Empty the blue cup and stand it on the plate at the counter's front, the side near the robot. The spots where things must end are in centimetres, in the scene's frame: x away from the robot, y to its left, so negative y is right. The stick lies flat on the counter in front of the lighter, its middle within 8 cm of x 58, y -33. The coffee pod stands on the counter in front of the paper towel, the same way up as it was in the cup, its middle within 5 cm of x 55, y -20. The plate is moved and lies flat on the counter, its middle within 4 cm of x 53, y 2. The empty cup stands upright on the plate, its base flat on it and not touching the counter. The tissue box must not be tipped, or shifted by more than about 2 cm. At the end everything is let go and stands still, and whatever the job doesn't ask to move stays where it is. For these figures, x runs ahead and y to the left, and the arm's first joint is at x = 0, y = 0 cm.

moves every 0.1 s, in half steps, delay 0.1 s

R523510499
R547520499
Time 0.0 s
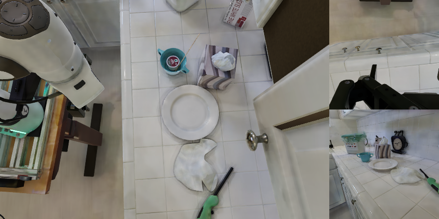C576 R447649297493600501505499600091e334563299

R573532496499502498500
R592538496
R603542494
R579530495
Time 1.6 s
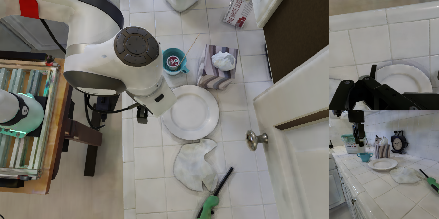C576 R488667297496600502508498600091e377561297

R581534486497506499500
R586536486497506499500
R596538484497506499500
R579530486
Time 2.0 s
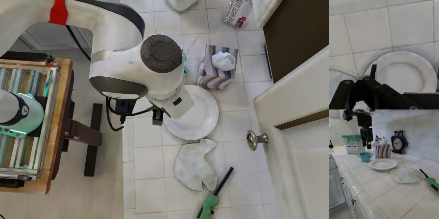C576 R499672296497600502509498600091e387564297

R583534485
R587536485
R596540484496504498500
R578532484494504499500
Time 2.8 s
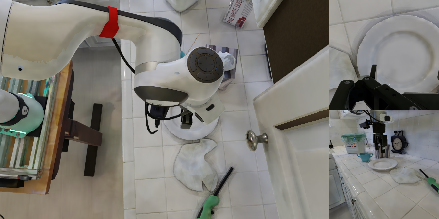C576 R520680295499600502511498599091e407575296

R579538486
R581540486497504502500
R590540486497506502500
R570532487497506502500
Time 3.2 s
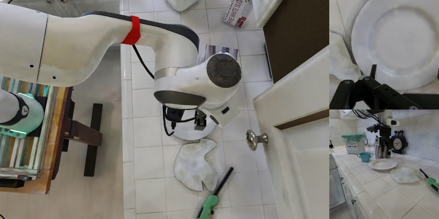C576 R531685295501600502512498599091e416582296

R571534486496504505500
R567534486496504505500
R567532486496504505500
R562532487495504503500
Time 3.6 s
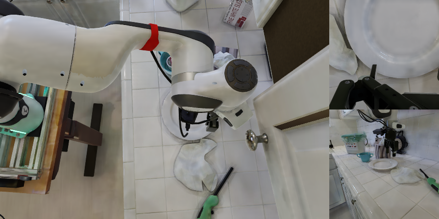C576 R541689294501600502512498599091e423591296

R553528486496504505500
R542524488496504505500
R536520489496504505500
R529516489495504503500
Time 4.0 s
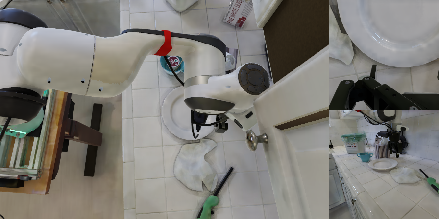C576 R548693294501600502513498599091e429599295

R524514489495504503500
R520514490496504505500
R517514489496504505500
R517514489496504505500
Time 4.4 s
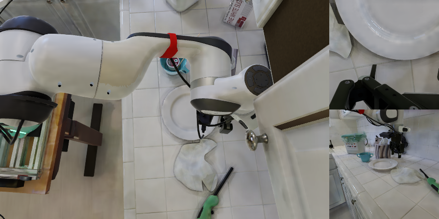C576 R551694293502600502513498599091e431604295

R512514490496504505500
R506512491496504505500
R502510492496504505500
R497508492496504505500
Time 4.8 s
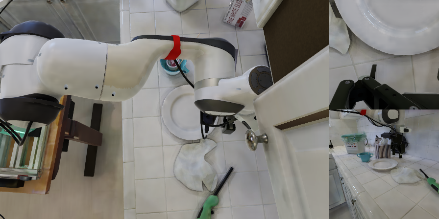C576 R553695293502600502514498599091e433607295

R495506492496502505500
R495506492496502505500
R495506492496502505500
R497504495
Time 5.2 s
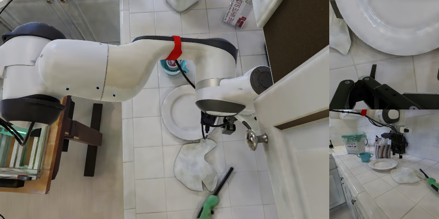C576 R553695293500600501514499599091e433608295

hold
hold
hold
hold
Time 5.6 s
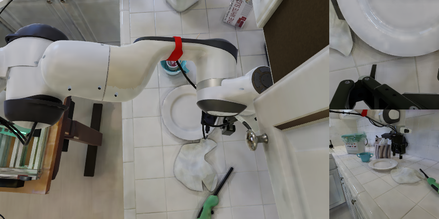C576 R553695292500600500515500599091e434609295

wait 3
R506516501
R513534501
R509552504
R502564503
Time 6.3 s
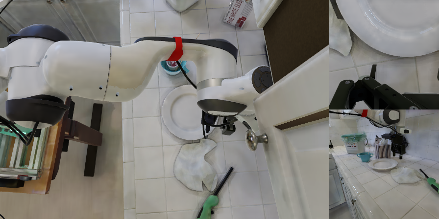C576 R553698292499600500515500599091e435611296

R489552505
R483534506
R469514508
R458502508
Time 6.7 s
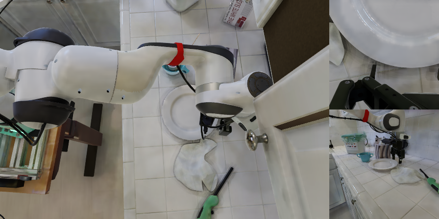C576 R552706293498600500515500599091e435612296

R428492510
R406488512
R384486514
R370486516
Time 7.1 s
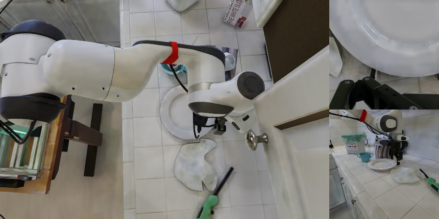C576 R546706294499600500515500599091e431604296

R386488515
R390488513
R400490511
R408492511
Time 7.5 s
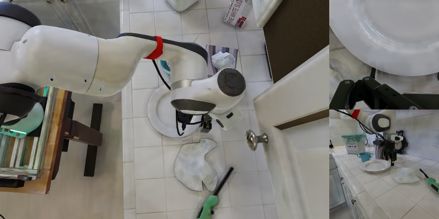C576 R534706296498600500515500599091e425593297

R419492511
R428492510
R437490509
R446490508
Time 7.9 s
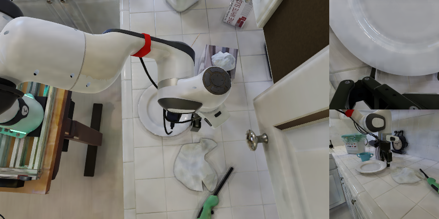C576 R526706296498600500515500599091e420587297

R452490507
R455492507
R458492508
R459492510
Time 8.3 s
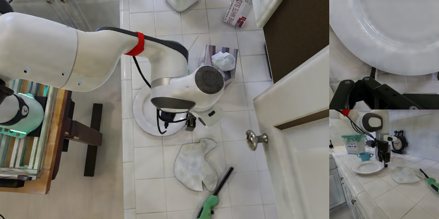C576 R523705297498600500515500599091e418584297

R465492508
R471492507
R475492506
R480494506
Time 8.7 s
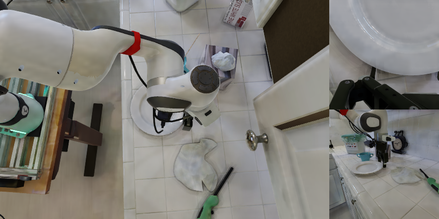C576 R521705297498600500515500599091e416583297

R480494506
R480500506
R483504503
R489506502
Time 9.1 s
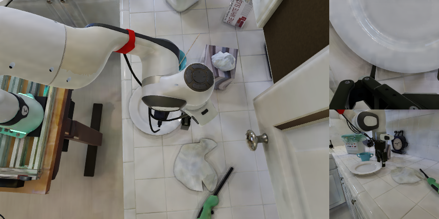C576 R519704298500600500515500599091e414581297

R496506500
R502506499
R504504500
R504504500
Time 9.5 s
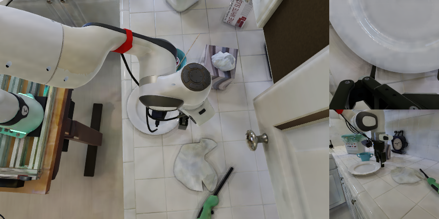C576 R517704298500600500515500599091e413580297

R504504500
R504504500
R504504500
R504504500
R504504500
R504504500
R504502500
R506502498
R506500498
R507498500
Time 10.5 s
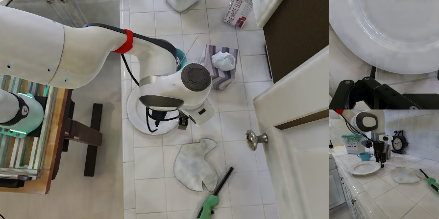C576 R517705298499600500515500599091e414580297

R507496500
R504496500
hold
hold
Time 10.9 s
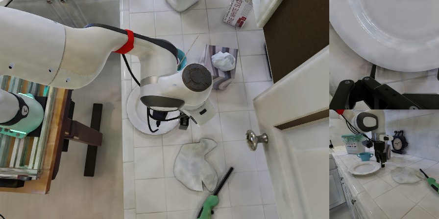C576 R518705298500600500515500599091e414581297

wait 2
R503472501500498500489
R506446498500498500489
R507422512501492497477
R503406524502486492486
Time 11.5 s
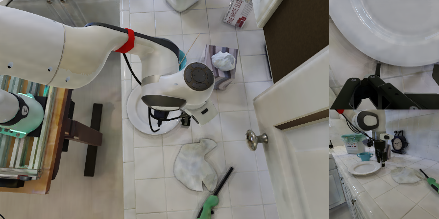C576 R521701298501600500515500599078e413580297

R492418543505472485478
R481434557508460479488
R471454566510454475481
R467470571512452471489
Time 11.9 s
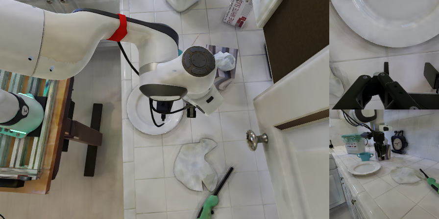C576 R523690306509599503500497600056e408576298

R462474571512452471477
R462474571511452469485
R463472568512452466486
R465470567512452466495
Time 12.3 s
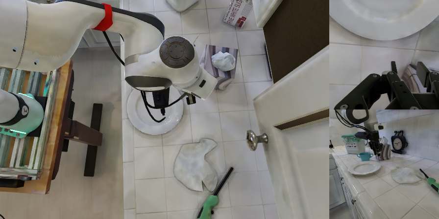C576 R522687318521597514476492597032e403572298

R464470563509452466500
R465468560509452466500
R466468559506454465500
R467470552506456468500
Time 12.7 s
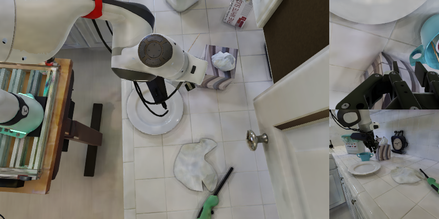C576 R520684331531591527453490587032e399570298

R470478531503468475500
R473482522502474477500
R478484514501478478500
R480486513499478479500
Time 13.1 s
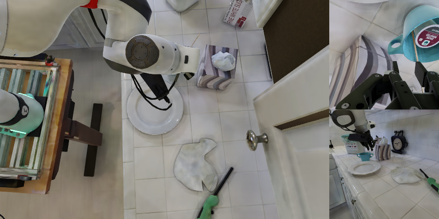C576 R519681339536586537438492578032e397569298

R479488508498482482500
R481488503498486485500
R480490498496488486500
R482490497496490486500
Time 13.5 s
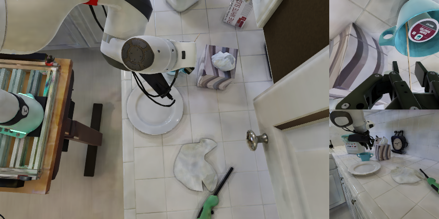C576 R518679343537583542431495572032e397568298

R482492497497490488500
R482492497497490488500
R483494492496494490500
R483496485495496492500
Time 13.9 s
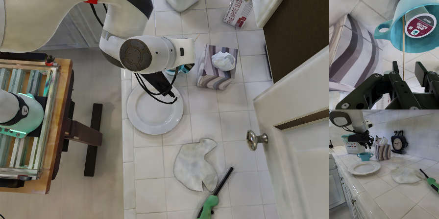C576 R518678346538581545427496568032e396568298

R484498482496500493500
R484498479496500493500
R484498479494502494500
R484500479494502494500
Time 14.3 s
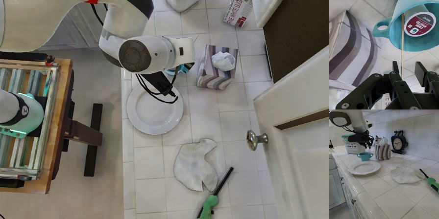C576 R518678346539580545426497568032e396568298

R484498482495502496500
R485498488
R491496494
R496496498
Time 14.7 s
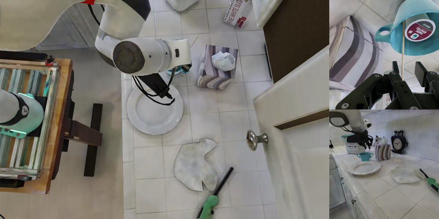C576 R516678344540581543427500568032e394567299

hold
R504500502
R504502502
R504504502
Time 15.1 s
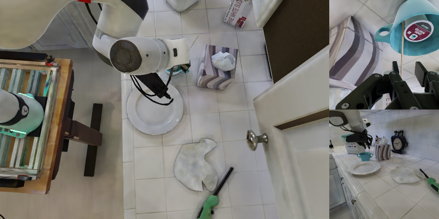C576 R515678343541581543427500568032e393567299

R504504502
R504504502
R504502502
R504502502
R504502502
R504502502
R504502502
R506500501
R506500501
R506498501
R506498501
R506498501
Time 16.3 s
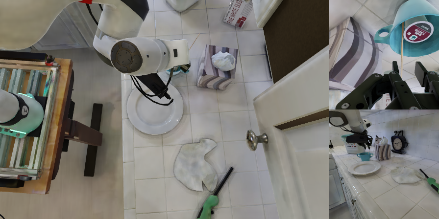C576 R515678344540581543427500568032e394567299

hold
hold
hold
hold
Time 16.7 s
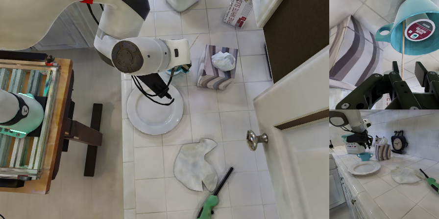C576 R516678344541581543427500568032e395567299

hold
R510508512
R521512522
R528518530498498501500
R527518528
R525520524
R521520518
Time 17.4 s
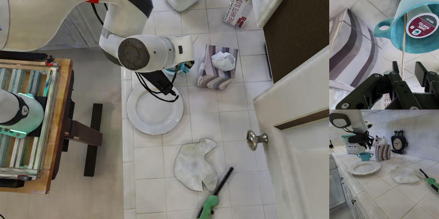C576 R519680348539581544425500567032e398569298

R519518514
R516518511
R515516512
R515516512
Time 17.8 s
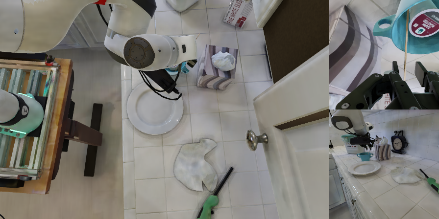C576 R521683349539581544425500566032e402571298

R514516510
R510512508
R508508505
R504504502
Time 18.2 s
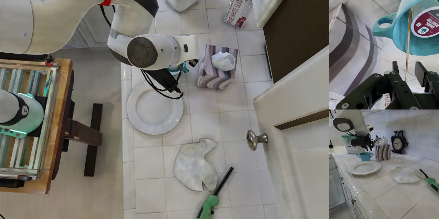C576 R522684351539581544425500566032e403572298

hold
hold
hold
hold
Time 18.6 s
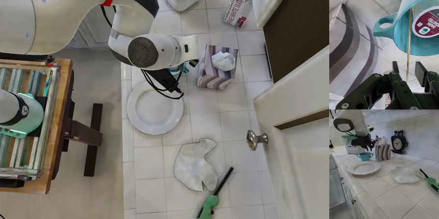C576 R523685351540581544426500567032e404573298

hold
hold
R501500497500500500468
R501500497500500500468
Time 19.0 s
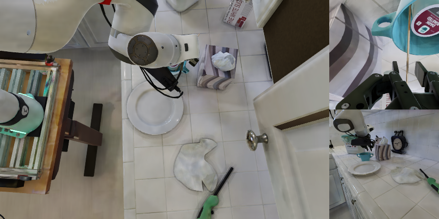C576 R523685351540581543427500568030e404573299

R499500498500500500470
R500500500500500500480
R500500500500500500490
hold
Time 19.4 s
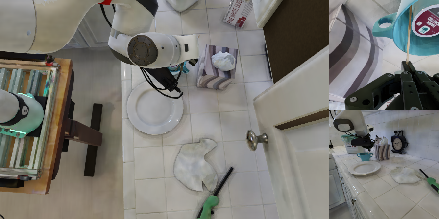C576 R523685351540581543427500568004e404573299

hold
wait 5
R508486509
R517472515
R527458523
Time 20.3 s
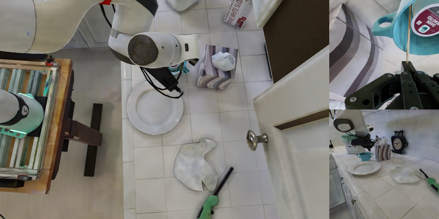C576 R524684351540581543427501568004e404573299

R531450530
R526442531
R522436527
R511432517
